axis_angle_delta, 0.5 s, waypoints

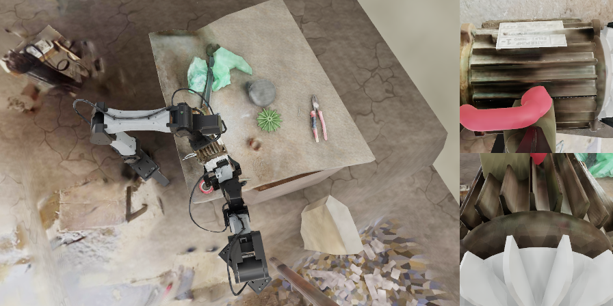R 202 30 95, 36 87 -33, 92 -38 -1, 96. L 218 115 184, 16 -7 -98, -37 -93 1, 0. Camera 35 -193 1334, 18 17 -97, 69 -72 0

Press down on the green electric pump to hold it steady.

right position: 0.2 0.5 0.0; gripper: 6.0
left position: -0.3 0.4 -1.9; rotation: 0.61 0.78 0.16 2.5
